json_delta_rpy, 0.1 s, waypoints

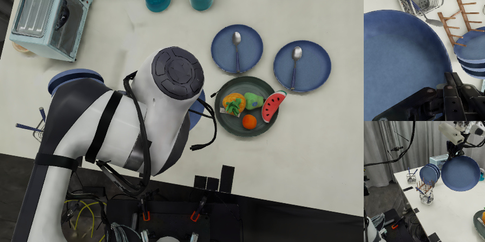R 540 -7 371, 8 46 -89, 15 87 46, 4. Camera 421 -205 926, 13 15 -98, -2 -99 -15

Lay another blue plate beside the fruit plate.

{"arm": {"position": {"x": -15.4, "y": -50.2, "z": -20.2}, "rotation": {"roll": -4.3, "pitch": 3.8, "yaw": 2.5}, "grip": 0.00}}
